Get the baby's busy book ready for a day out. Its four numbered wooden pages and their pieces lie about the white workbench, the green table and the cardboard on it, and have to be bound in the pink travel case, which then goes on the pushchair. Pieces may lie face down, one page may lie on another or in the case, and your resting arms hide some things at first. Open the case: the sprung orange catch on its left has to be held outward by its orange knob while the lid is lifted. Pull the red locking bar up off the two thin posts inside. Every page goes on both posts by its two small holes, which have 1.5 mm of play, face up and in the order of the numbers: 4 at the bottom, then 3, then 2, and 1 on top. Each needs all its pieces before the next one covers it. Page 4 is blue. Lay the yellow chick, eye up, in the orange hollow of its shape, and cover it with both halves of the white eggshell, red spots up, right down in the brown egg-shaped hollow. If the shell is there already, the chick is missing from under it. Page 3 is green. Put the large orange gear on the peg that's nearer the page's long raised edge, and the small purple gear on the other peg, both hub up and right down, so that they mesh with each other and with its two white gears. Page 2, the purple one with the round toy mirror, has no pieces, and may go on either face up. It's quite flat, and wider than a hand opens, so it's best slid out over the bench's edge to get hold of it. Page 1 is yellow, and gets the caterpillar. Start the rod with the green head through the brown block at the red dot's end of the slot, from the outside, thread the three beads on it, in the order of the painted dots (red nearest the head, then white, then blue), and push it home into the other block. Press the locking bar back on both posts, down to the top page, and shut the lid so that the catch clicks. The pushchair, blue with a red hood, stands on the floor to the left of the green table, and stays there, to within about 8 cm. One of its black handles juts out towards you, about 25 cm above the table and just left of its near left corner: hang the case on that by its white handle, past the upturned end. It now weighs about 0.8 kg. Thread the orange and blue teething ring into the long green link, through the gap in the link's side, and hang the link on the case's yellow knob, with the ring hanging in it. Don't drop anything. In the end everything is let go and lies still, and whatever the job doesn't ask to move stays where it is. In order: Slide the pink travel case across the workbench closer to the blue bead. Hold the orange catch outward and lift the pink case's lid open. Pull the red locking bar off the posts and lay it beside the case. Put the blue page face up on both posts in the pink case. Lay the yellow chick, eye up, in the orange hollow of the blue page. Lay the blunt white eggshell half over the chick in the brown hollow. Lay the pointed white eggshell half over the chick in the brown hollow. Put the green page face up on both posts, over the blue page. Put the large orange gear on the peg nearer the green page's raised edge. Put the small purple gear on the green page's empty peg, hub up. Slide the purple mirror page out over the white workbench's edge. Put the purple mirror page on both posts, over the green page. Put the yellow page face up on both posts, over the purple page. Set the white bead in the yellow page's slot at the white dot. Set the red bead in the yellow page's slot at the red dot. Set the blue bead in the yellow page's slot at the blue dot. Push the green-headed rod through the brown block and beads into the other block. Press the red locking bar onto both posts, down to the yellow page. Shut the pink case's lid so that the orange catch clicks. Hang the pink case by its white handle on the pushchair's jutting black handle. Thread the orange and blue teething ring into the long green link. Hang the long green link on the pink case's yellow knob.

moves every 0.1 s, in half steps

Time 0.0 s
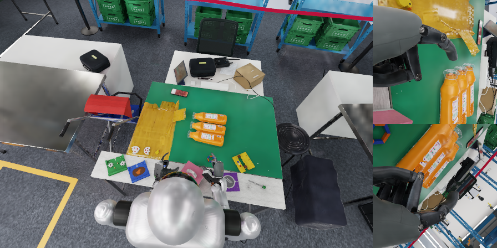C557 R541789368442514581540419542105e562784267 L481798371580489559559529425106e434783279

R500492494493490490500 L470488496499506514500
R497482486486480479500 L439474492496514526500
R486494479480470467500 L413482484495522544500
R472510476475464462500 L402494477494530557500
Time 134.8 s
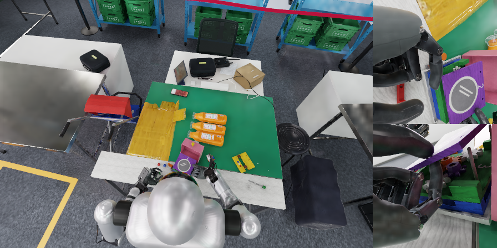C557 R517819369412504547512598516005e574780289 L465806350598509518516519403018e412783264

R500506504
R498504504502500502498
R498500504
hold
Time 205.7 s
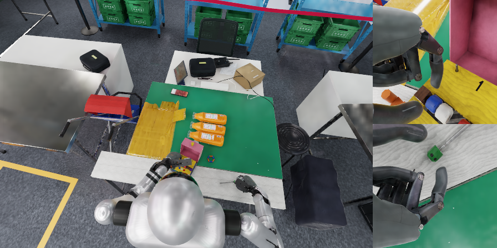C557 R594822341440576525509476597034e607770254 L493815374535593504455521413022e428781303

hold
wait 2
R487500539
R475500576500496500500
R467496597502494500500
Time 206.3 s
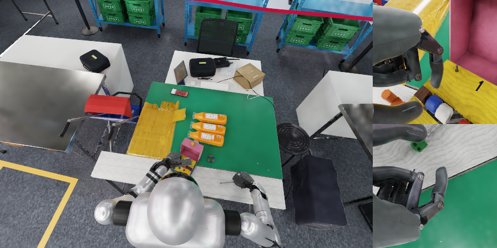C557 R591823350440577523508477597034e606772261 L493815374535593504455521413022e428781303

R467494601504494500500
R478494562
R492492525
hold
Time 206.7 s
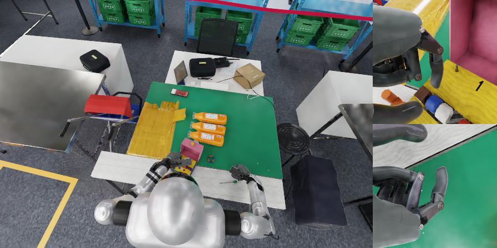C557 R588822360440576523506475597034e603773271 L493815374535593504455521413022e428781303

hold
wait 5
R498510506
R497518514500498500500
R495520518500496500500
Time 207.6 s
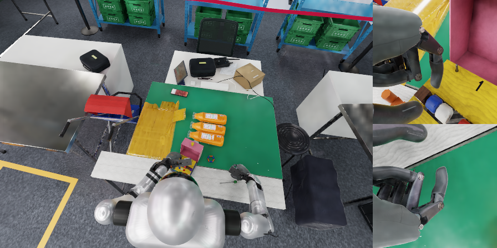C557 R587825362439577522504476597034e602774274 L493815374535593504455521413022e428781303

R499512514
R499512512500500500496
R499518512
R497518512500498500500
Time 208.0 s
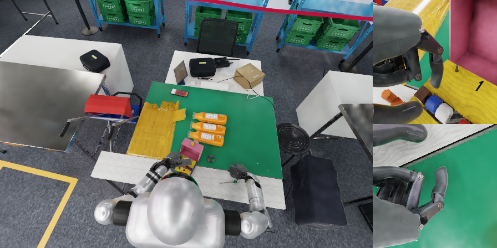C557 R587829364439577521503477597034e601774279 L493815374535593504455521413022e428781303

R499516508
R500514506
R500510502
R500506502502500500490
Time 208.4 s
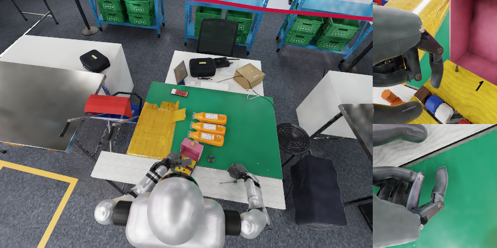C557 R587831364439577520503476597030e599774282 L493815374535593504455521413022e428781303

R500506502502500500490
R500506502500500500490
R500504502500500500493
R500502502500500500484
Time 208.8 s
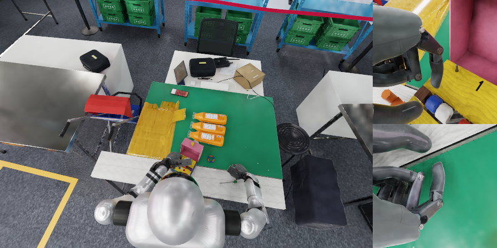C557 R587832365439577520503476597008e599774283 L493815374535593504455521413022e428781303

R500502500500500500487
hold
hold
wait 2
R500494500
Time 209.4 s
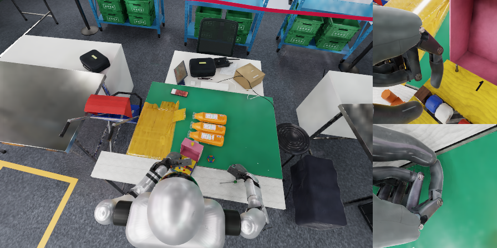C557 R587833365439577520503476597000e599774283 L493815374535593504455521413022e428781303

R500486500
R502472500e523492480
R504464498e528490476
R506478496
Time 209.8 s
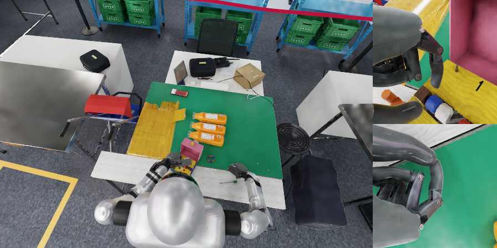C557 R586827365439576521503476597000e602773280 L493815374535593504455521413022e428781303

R506494498
hold
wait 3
R502488498500502500514
R502474498500502500514
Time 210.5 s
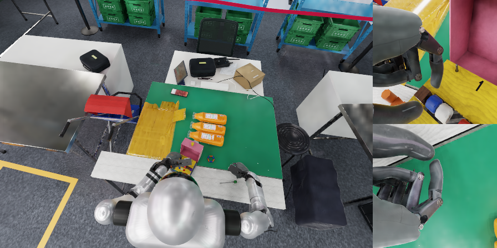C557 R587825365439577521503476597006e603773278 L493815374535593504455521413022e428781303

R501482492500500500533
R501494490500500500527
R499500488500500500513
R499496490
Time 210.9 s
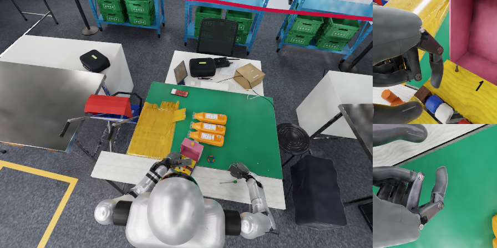C557 R587823363439576521503476597033e604772276 L493815374535593504455521413022e428781303

R501496490
R501498490
R499498490
R500498494
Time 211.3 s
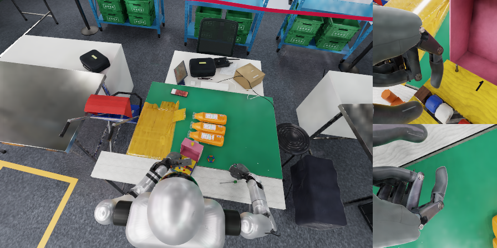C557 R587822362439576521503476597033e605772274 L493815374535593504455521413022e428781303

hold
hold
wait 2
R496510504
R495520512
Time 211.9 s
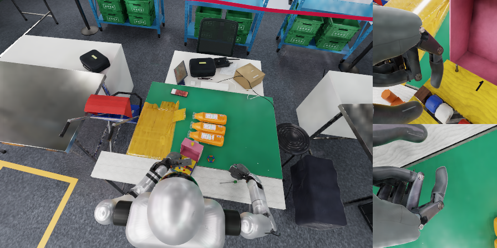C557 R587823361439577521503476597034e605772274 L493815374535593504455521413022e428781303

R491524517
R493514515
R493514511500500500496
R493518511
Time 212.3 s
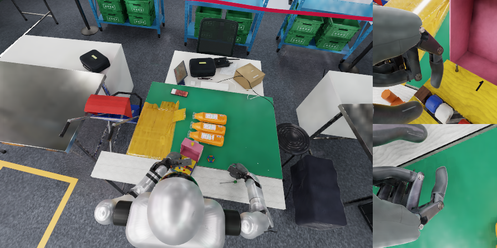C557 R586828364439577521504476597033e602773278 L493815374535593504455521413022e428781303

R491518511
R495516508
R496516504
R496512502
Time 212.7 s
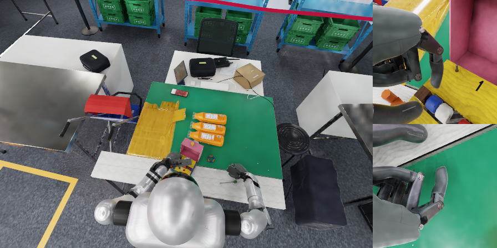C557 R586831365439577521504476597033e600774281 L493815374535593504455521413022e428781303

R496508502500498500491
R498508502502498500491
R498506502502500500490
R496504500500500500493
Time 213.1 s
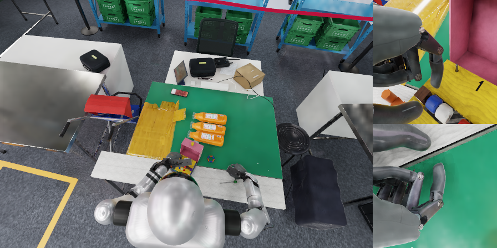C557 R586832365439577521503476597017e600774283 L493815374535593504455521413022e428781303

R496504500500500500484
R498504500500500500486
hold
hold
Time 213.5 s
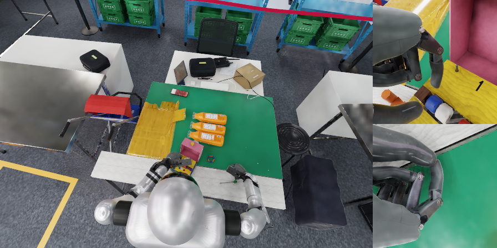C557 R586833365439577521504476597000e599774283 L493815374535593504455521413022e428781303

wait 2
R496494500
R498486500
R502472500
R504464498
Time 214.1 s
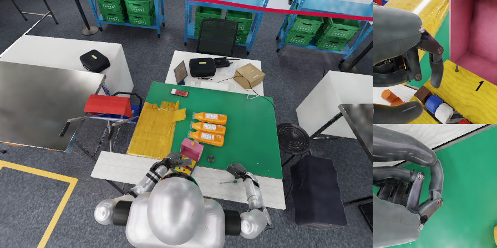C557 R585829365439576521503476597000e601774281 L493815374535593504455521413022e428781303

R504478498
R504494498e514492497
Re510494501
R506498500
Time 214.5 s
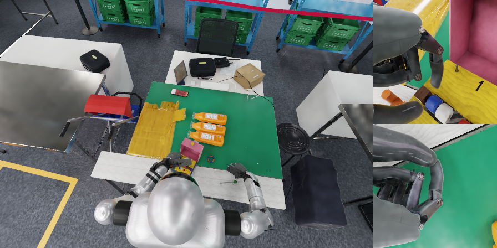C557 R585827365439576521503476597000e603773279 L493815374535593504455521413022e428781303

hold
hold
hold
R500488498500500500514
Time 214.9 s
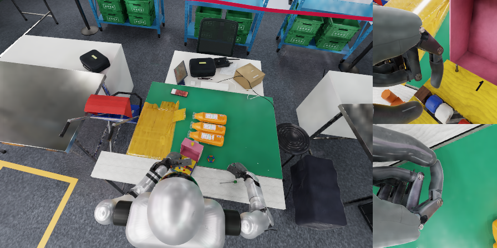C557 R585826365439577521503476597001e603773279 L493815374535593504455521413022e428781303

R500476498500500500514
R502482494500500500534
R501492490500500500527
R501498490498500500513
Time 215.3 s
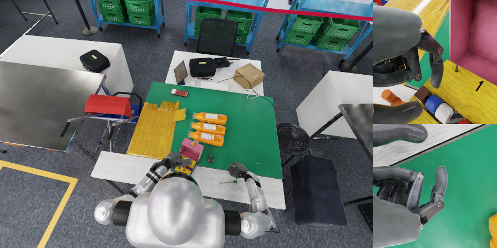C557 R585823364439577521503476597033e605772276 L493815374535593504455521413022e428781303

R501496490
R501496490
R501496490
R501496492
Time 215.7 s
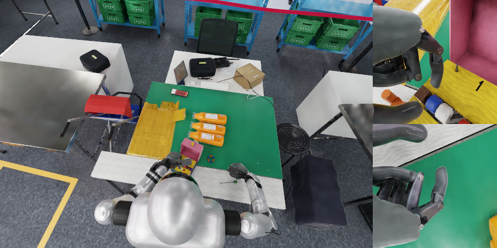C557 R585822362439577521503476597034e605772274 L493815374535593504455521413022e428781303

R502498494
hold
hold
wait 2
R519500459498492500500
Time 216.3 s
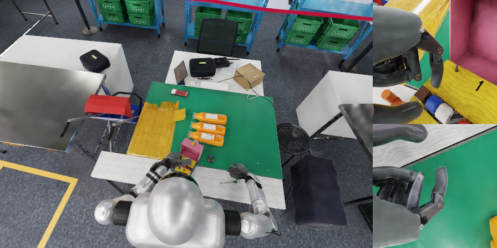C557 R585822360439576520502476597034e607771272 L493815374535593504455521413022e428781303

R538502417496482500500
R553508398494480498500
R551506398494480498500
R532506440496488498500
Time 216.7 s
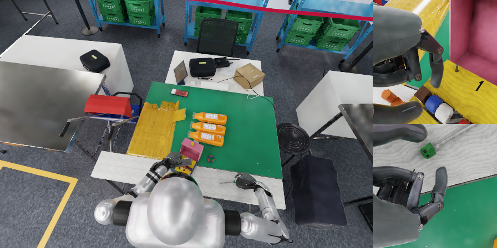C557 R594823342436577509489479597034e614765264 L493815374535593504455521413022e428781303

R513504481
hold
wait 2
R498510506500500498496
R497520510
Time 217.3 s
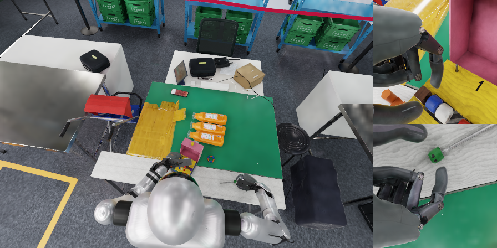C557 R595824342437578508488480597034e614765264 L493815374535593504455521413023e428781303

R495524514
R495522516
R495520516
R495510510
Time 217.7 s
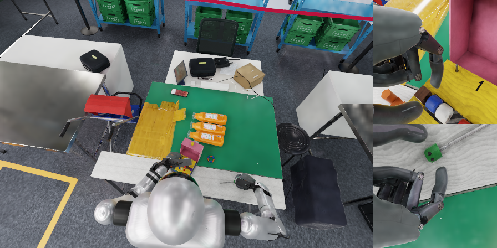C557 R594829344437578508488480597033e612767268 L493815374535593504455521413023e428781303

R496512506
R498516504500498502500e499500518
R496518502e499500520
R502508504
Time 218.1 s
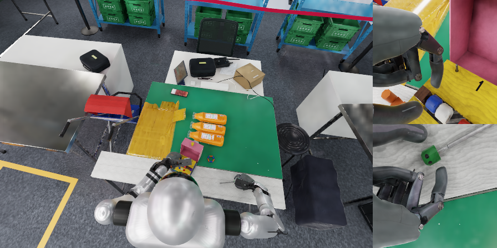C557 R594832344437577508487480597033e611768271 L493815374535593504455521413023e428781303

R502504504502500500491
R498506502502500500491
R496508500500500500489
R496504502500500500492
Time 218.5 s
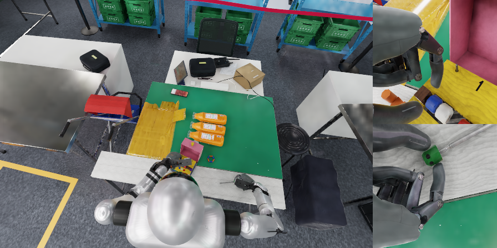C557 R594833344437577508487479597017e611768272 L493815374535593504455521413023e428781303

R498502502500500500484
R498504502500500500487
R498502500500500500488
R498502500500500500488e504496504
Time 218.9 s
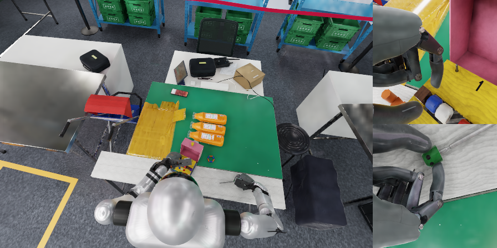C557 R594833345437577509487479597015e611768272 L493815374535593504455521413023e428781303

R498502500500500500488
hold
R500494500
R500488500
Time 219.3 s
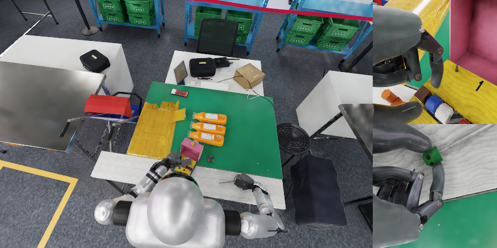C557 R594833345437577508487479597015e611768272 L493815374535593504455521413023e428781303

R502472500
R502462498
R502476498
R502494498
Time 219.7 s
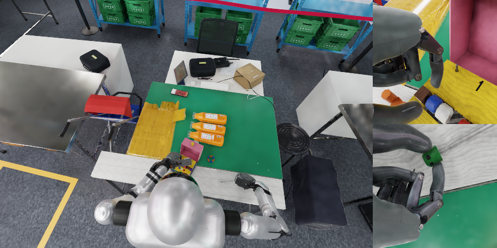C557 R594827345437577508487479597015e614765268 L493815374535593504455521413023e428781303

hold
hold
R454494503496514504490 L495502492512522501500
R408488505494530506490 L491504485524542502500
R382488499493532509490 L483506487526548504493
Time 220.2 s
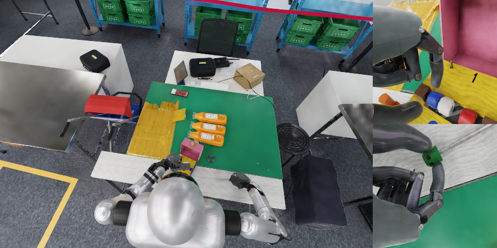C557 R583826346438577515502482598015e611768263 L493815372537593507438530427022e422781304

R381490497493532511490 L483506487526548504493
R382486501495532510490 L481506489528548504493
R380486503493532511490 L483508487526548504500
R380486503493532513490 L485518491522540504500
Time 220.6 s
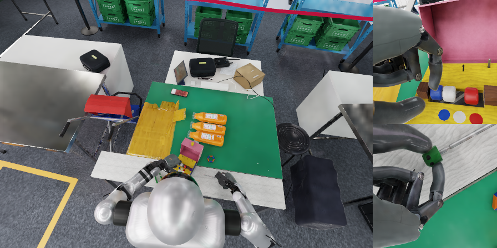C557 R564824347440576525524487596015e600775257 L491816369539591511419540456014e412778309

R378484505495534512490 L487530493518532505500
R392486510497526510490 L492522497508516503500
R405488515497516508490 L496506502
R447492514498508504490
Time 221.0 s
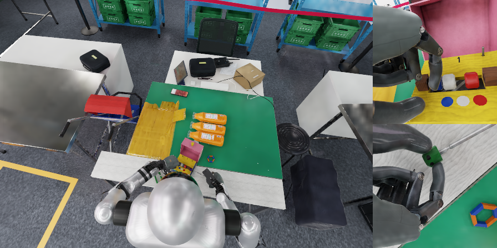C557 R543822348442574534542492590015e583782256 L489819368539591513413541471014e410777312

R478494506e472506500
Re488502495
R494500498
R494498500
